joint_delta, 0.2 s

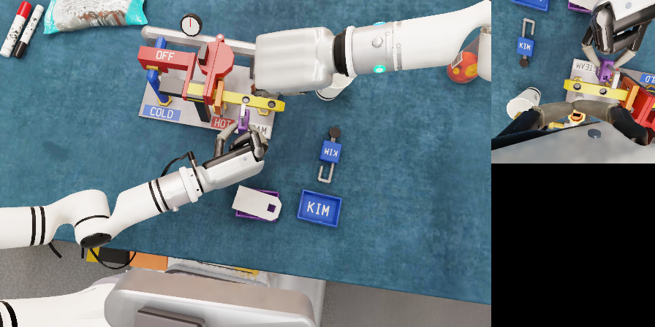R joints 81 -69 -18 -58 -127 76 31, 371 -66 224, 0 0 -100, -17 99 0, 0, tips -4 84 121, -1 110 126, -9 86 77, -27 85 72, -46 91 69. L joints -22 -113 -19 -82 130 37 109, 340 -10 124, 96 4 -26, 4 -100 0, 17, tips -2 75 133, 0 117 140, 10 86 85, 28 87 81, 46 93 78. Camera 127 -52 755, 22 4 -97, 15 -99 -1

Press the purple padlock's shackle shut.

R500501502501502498501500i500500500 L500500500500500500500483t500500500i500500500
